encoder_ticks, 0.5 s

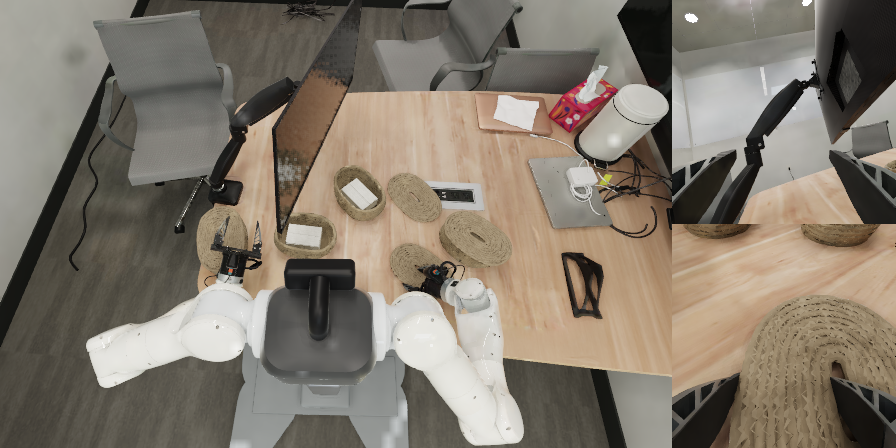R joints -137 -54 115 -111 8 11 52, 255 -289 13, 47 53 -71, 75 -66 -1, 70. L joints 118 -25 -57 -111 4 -43 61, 348 257 206, 92 -18 36, -8 -96 -26, 79. Camera -160 -29 1204, 46 0 -89, 3 -100 1
493,1439,3356,780,2144,2177,2645,70,3395,1759,1394,787,2096,1562,2746,79

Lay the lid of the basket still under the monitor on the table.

494,1437,3352,779,2138,2177,2638,79,3395,1759,1394,787,2096,1562,2746,79
